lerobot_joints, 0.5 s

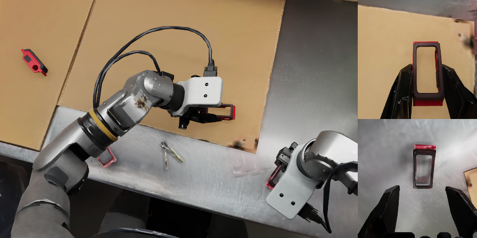R joints -62 -79 74 -19 -12 -22 68, 207 -181 61, -2 -1 -100, 43 90 -1, 50. L joints -41 26 -37 9 -8 34 -54, 296 -31 27, 10 -76 -64, -99 -15 1, 27. Camera 103 4 721, 23 5 -97, 21 -98 0
{"right_j1.pos": -62.2, "right_j2.pos": -78.8, "right_j3.pos": 73.7, "right_j4.pos": -18.7, "right_j5.pos": -12.0, "right_j6.pos": -22.4, "right_j7.pos": 68.5, "right_grip.pos": 61, "left_j1.pos": -41.3, "left_j2.pos": 26.1, "left_j3.pos": -37.2, "left_j4.pos": 9.4, "left_j5.pos": -8.2, "left_j6.pos": 33.6, "left_j7.pos": -54.1, "left_grip.pos": 33}

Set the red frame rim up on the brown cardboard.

{"right_j1.pos": -62.1, "right_j2.pos": -79.0, "right_j3.pos": 73.5, "right_j4.pos": -18.7, "right_j5.pos": -12.0, "right_j6.pos": -22.4, "right_j7.pos": 68.5, "right_grip.pos": 61, "left_j1.pos": -40.8, "left_j2.pos": 25.7, "left_j3.pos": -37.8, "left_j4.pos": 10.6, "left_j5.pos": -7.8, "left_j6.pos": 32.6, "left_j7.pos": -53.1, "left_grip.pos": 18}
